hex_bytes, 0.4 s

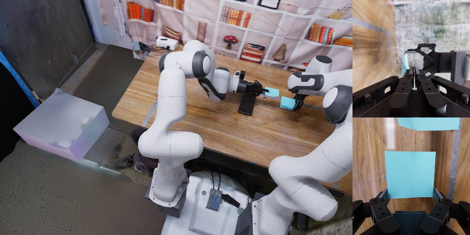R 646 1111 837, 0 100 0, 33 0 94, 73. L 494 1094 909, 96 0 -28, 0 -100 -2, 2. Camera 1249, 0 83 56, 100 0 0

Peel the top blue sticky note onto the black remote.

8008008008008008002BA7F87FF80B8048007F9FFF
